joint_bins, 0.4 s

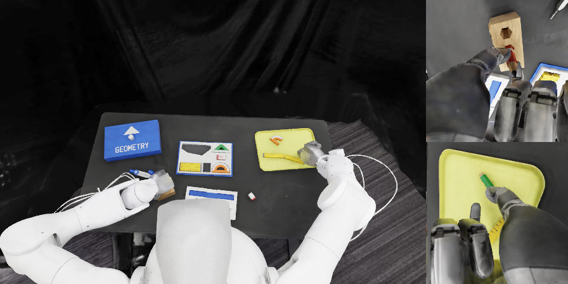R joints 97 -40 -84 51 -139 -48 -24, 549 -490 55, 63 -38 -68, -53 -85 -2, 20, tips -43 -82 197, -41 -107 196, -22 -77 99, -3 -78 93, 16 -85 82. L joints 82 -66 -18 119 -131 24 -5, 367 183 79, 14 24 -96, 80 -59 -3, 10, tips -43 82 193, -46 100 192, -28 75 100, -8 77 94, 9 86 86. Camera 78 -28 1154, 43 -1 -90, -1 -100 0

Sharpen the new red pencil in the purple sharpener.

128 128 128 128 128 128 128 61 128 128 128 128 128 128 128 128 128 128 128 128 128 128 128 137 122 133 137 133 138 134 2 128 128 128 128 128 128 128 128 128 128 128 128 128 128 128
